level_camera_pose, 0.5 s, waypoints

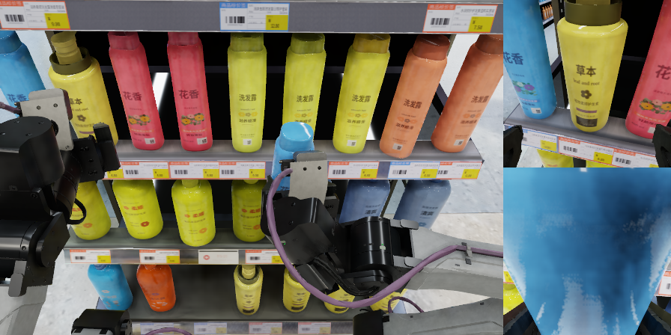R 65 480 433, -14 18 97, 99 3 13, 58. L -270 403 457, -20 21 96, 98 -3 21, 88. Camera 810, 1 72 69, 100 -1 0
R516620358486518597599503513058 L432601364480521596598497521088

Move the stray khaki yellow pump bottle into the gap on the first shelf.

R525605357484520597599499516017 L433607371481530593598500520089
